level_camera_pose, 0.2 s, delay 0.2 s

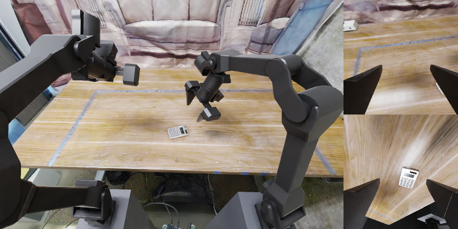R 82 447 442, -33 94 5, 38 18 -91, 86. L -191 294 459, 9 70 71, 99 3 -15, 86. Camera 547, -1 72 69, 100 2 0
R521612361467594505538518409086 L452573365509570571599503485086

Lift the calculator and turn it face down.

R514619356466594492523500403086 L446567363500566575600499501086
